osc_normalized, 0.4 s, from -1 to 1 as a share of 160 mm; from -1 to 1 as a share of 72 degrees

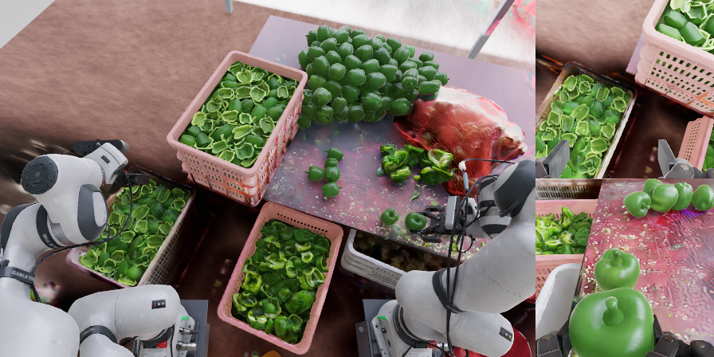R 342 -498 57, 28 73 -62, 93 -37 -2, 72. L 346 441 390, 45 -2 -89, 2 -100 3, 89. Camera -82 37 1186, 48 1 -88, 0 -100 -1

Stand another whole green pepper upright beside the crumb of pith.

[0.005, 0.001, -0.001, -0.004, -0.001, 0.001, 0.28, 0.000, 0.000, 0.000, 0.000, 0.000, 0.000, -0.99]
